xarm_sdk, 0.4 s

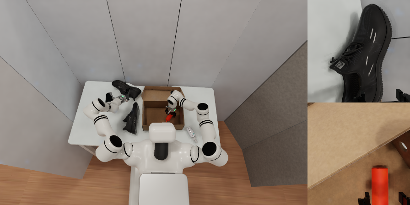R 396 -84 64, 9 -3 -100, -49 -87 -2, 58. L 550 259 119, 74 -23 -63, 61 -16 78, 62. Camera -172 40 1329, 47 1 -88, 5 -100 2
right.set_servo_cartesian([396.3, -84.3, 63.6, -178.9, -5.0, -29.6])
right.set_gripper_position(792)
left.set_servo_cartesian([550.2, 259.2, 118.5, 128.8, 1.3, 73.7])
left.set_gripper_position(850)

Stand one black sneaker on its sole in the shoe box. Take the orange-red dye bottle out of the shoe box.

right.set_servo_cartesian([396.8, -84.2, 56.3, -178.8, -5.0, -29.6])
right.set_gripper_position(808)
left.set_servo_cartesian([549.9, 257.5, 106.0, 128.8, 1.3, 74.1])
